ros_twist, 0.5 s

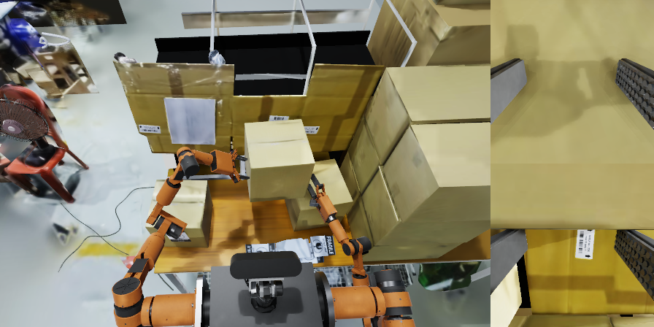R 524 -247 396, 95 30 0, 0 -1 100, 73. L 561 21 443, 23 -69 -69, 97 7 25, 73. Camera -146 42 1503, 57 -1 -82, -4 -100 -1

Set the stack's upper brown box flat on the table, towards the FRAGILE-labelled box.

right_twist: {linear: {x: -0.009, y: 0.162, z: -0.035}, angular: {x: 0.01, y: 0.00, z: 0.02}}
right_gripper: {position: 0.073}
left_twist: {linear: {x: -0.008, y: 0.162, z: -0.031}, angular: {x: 0.25, y: 0.01, z: 0.04}}
left_gripper: {position: 0.072}
